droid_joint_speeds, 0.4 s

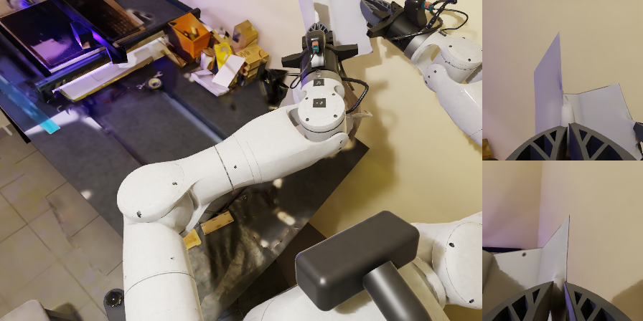R joints 17 7 -11 -97 80 9 10, 545 -468 503, 98 16 -7, 17 -98 10, 9. L joints 17 -100 -14 -86 -83 -10 62, 501 -296 509, 87 -50 2, -45 -76 46, 9. Camera 68 182 940, 38 -35 -86, -43 -89 17

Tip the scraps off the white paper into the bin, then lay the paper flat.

[0.00, -0.10, -0.01, -0.46, 0.23, 0.27, -0.58, 1.00, 0.07, 0.46, -0.14, -0.52, -0.24, 0.19, 0.24, 1.00]
